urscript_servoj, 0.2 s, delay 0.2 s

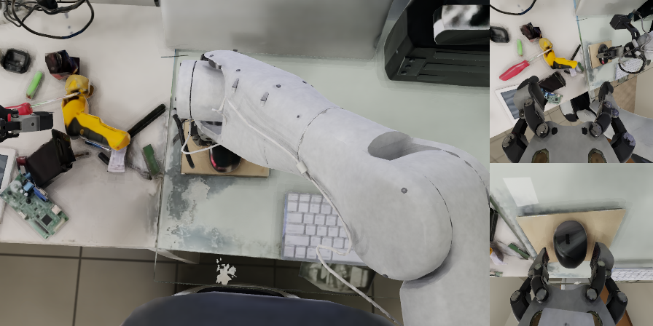R joints -154 105 125 -65 91 41 38, 427 41 22, 0 0 -100, -2 -100 0, 84. L joints 88 -11 -102 -112 -17 8 -65, 407 322 198, 40 -47 -79, -22 -88 41, 101. Camera 196 -6 915, 22 1 -98, 6 -100 0
servoj([-2.6795, 1.8410, 2.1865, -1.1312, 1.5919, 0.7172, 0.6617]) # right
rq_move(77) # right
servoj([1.5297, -0.1954, -1.7819, -1.9559, -0.2998, 0.1381, -1.1392]) # left
rq_move(40) # left

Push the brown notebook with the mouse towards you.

servoj([-2.6180, 1.8258, 2.1941, -1.1693, 1.5429, 0.6614, 0.7247]) # right
rq_move(0) # right
rq_move(43) # left
